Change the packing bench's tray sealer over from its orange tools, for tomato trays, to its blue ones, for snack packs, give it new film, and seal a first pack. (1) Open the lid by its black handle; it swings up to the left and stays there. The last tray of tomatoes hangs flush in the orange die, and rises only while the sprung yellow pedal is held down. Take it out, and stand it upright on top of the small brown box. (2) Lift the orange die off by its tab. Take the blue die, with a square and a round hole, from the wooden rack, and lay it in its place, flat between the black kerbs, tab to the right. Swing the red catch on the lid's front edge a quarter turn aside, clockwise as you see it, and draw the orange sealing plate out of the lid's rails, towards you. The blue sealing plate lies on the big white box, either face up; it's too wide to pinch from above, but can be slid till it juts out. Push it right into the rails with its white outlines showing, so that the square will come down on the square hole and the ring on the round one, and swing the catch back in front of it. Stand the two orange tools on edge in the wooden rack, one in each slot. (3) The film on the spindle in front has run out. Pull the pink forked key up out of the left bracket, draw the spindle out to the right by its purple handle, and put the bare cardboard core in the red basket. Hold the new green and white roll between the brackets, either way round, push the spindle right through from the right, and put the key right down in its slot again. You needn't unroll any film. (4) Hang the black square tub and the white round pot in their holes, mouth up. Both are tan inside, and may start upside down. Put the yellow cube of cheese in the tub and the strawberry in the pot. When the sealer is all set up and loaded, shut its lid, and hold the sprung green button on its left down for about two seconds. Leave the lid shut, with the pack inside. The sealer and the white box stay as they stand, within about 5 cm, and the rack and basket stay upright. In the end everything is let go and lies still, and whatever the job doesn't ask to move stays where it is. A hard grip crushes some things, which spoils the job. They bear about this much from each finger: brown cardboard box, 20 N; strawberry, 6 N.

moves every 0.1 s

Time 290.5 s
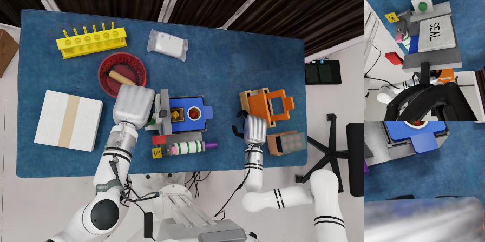C575 R612714264463587532526477594033e648649210 L523662267569571486519500598000e458585189

L501506498
L506506499
L507506499
L506505498
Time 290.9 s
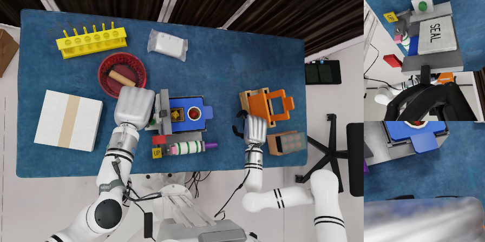C575 R612714264463587532526477594033e648649210 L524665267570571487518501598000e458588191

L506505498
L506505499
L506505499
L504503499
